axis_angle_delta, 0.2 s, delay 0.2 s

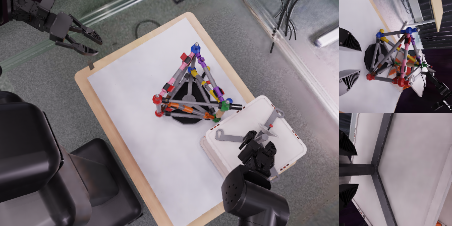R 588 -228 226, 61 23 -76, -37 93 -1, 46. L 297 301 271, 56 -69 -45, -78 -63 0, 31. Camera 270 -193 1102, 13 21 -97, 85 -53 0

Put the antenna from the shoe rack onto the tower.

right position: 0.8 0.3 -1.4; rotation: 0.04 1.00 -0.03 0.4; gripper: 0.2
left position: 0.0 0.0 0.0; rotation: 0.21 -0.56 -0.80 0.1; gripper: 3.2
